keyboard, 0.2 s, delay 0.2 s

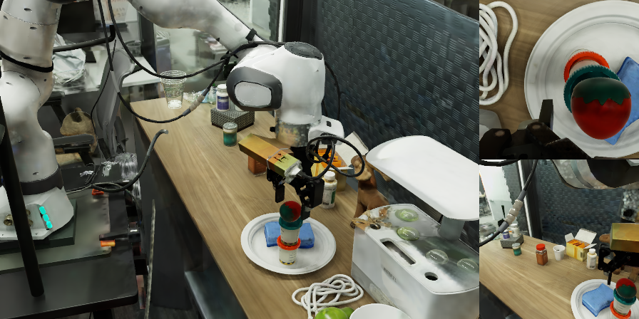R 118 602 847, 1 100 0, -61 0 79, 70. Camera 745, 1 50 87, 100 -1 0

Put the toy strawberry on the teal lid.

> a9 r13 s4 z13
